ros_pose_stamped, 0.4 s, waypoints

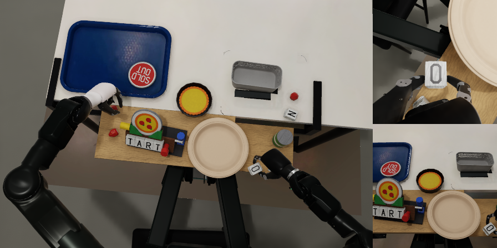R 359 -193 0, -19 34 -92, 85 53 3, 32, tips 0 98 183, 1 145 181, -8 100 123, -30 101 120, -51 110 120. L 499 314 136, -27 -48 -83, 96 -8 -27, 19, tips 12 112 182, 12 147 184, 14 106 127, 37 110 123, 59 116 121. Camera 226 54 1233, 22 2 -98, 9 -100 0
right_pose: {position: {x: 0.3585, y: -0.1933, z: 0.0000}, orientation: {x: -0.471, y: -0.859, z: -0.108, w: 0.168}}
right_gripper: {position: 0.0322}
right_thumb: {thumb_x: -0.0004, thumb_y: 0.0976, thumb_z: 0.1830}
right_index: {index_x: 0.0008, index_y: 0.1446, index_z: 0.1805}
right_middle: {middle_x: -0.0079, middle_y: 0.1003, middle_z: 0.1234}
right_ring: {ring_x: -0.0298, ring_y: 0.1009, ring_z: 0.1201}
right_little: {little_x: -0.0513, little_y: 0.1100, little_z: 0.1200}
left_pose: {position: {x: 0.4985, y: 0.3136, z: 0.1360}, orientation: {x: 0.679, y: 0.674, z: -0.279, w: 0.080}}
left_gripper: {position: 0.0194}
left_thumb: {thumb_x: 0.0117, thumb_y: 0.1122, thumb_z: 0.1825}
left_index: {index_x: 0.0116, index_y: 0.1471, index_z: 0.1841}
left_middle: {middle_x: 0.0144, middle_y: 0.1057, middle_z: 0.1271}
left_ring: {ring_x: 0.0368, ring_y: 0.1102, ring_z: 0.1231}
left_little: {little_x: 0.0589, little_y: 0.1160, little_z: 0.1207}

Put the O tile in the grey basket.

right_pose: {position: {x: 0.4264, y: -0.1778, z: 0.0911}, orientation: {x: -0.381, y: -0.923, z: -0.020, w: -0.048}}
right_gripper: {position: 0.0173}
right_index: {index_x: 0.0008, index_y: 0.1445, index_z: 0.1805}
right_ring: {ring_x: -0.0297, ring_y: 0.1009, ring_z: 0.1200}
left_pose: {position: {x: 0.4983, y: 0.3134, z: 0.1359}, orientation: {x: 0.679, y: 0.674, z: -0.280, w: 0.080}}
left_gripper: {position: 0.0250}
left_index: {index_x: 0.0116, index_y: 0.1467, index_z: 0.1841}
left_ring: {ring_x: 0.0368, ring_y: 0.1102, ring_z: 0.1230}
